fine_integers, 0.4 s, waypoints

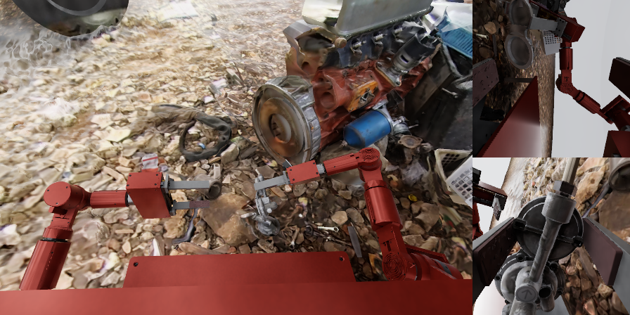R 469 -75 293, -3 91 -40, 46 -34 -82, 55. L 403 85 365, 7 -99 -10, 0 -10 100, 94. Base. Camera 114 -1 883, 62 0 -78, -2 -100 -2
46888,-7464,29256,-19345,-4924,-2791,5455,40253,8464,36545,16683,545,618,9400,0,0,0

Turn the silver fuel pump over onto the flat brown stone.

46793,-3561,34479,-16645,-2677,-2986,1322,40111,7175,36765,16063,723,717,9400,-3,-5,-3
